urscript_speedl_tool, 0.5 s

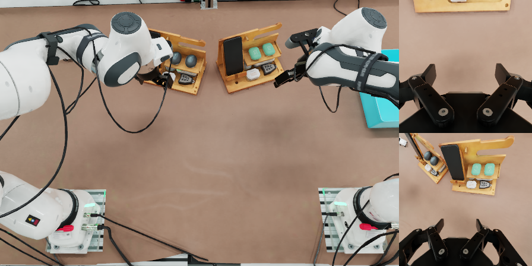R 280 828 467, -32 95 8, 87 26 42, 88. L -187 834 463, -1 100 8, 96 3 -29, 88. Camera 1045, -3 95 32, 100 3 0

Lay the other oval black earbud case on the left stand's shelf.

speedl(in_tool([0.000, 0.000, 0.000, 0.00, 0.00, 0.00]), a=5) # right
rq_move(0) # right
speedl(in_tool([-0.001, 0.000, -0.002, 0.00, 0.01, 0.00]), a=5) # left
rq_move(1) # left
